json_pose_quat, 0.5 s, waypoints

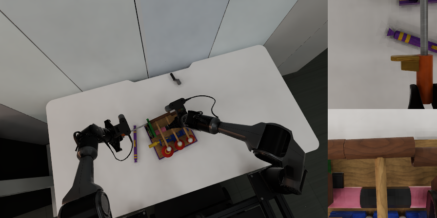R 370 -25 87, 28 2 -96, 11 -99 1, 8. L 386 262 101, 7 -26 -96, -99 -11 -4, 15. Camera 197 119 916, 29 -10 -95, -33 -94 0
{"right": {"position": [0.370, -0.025, 0.087], "rotation": [0.003, -0.988, -0.056, -0.141], "gripper": 0.008}, "left": {"position": [0.386, 0.262, 0.101], "rotation": [0.074, 0.737, -0.662, 0.114], "gripper": 0.015}}

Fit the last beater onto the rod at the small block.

{"right": {"position": [0.375, -0.024, 0.090], "rotation": [0.008, -0.988, -0.054, -0.146], "gripper": 0.000}, "left": {"gripper": 0.000}}
